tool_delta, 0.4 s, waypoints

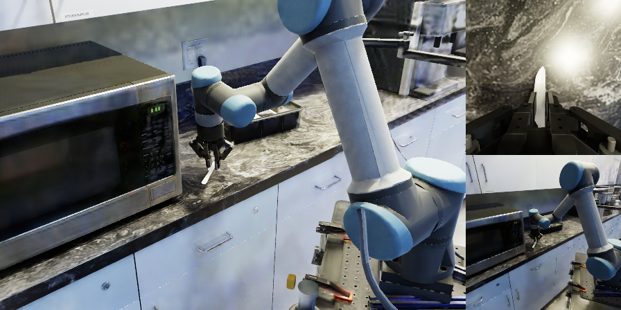R -58 641 1175, 4 98 20, 98 1 -22, 13. Camera 866, 0 46 89, 100 0 0

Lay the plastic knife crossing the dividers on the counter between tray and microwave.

R497501507499500500523
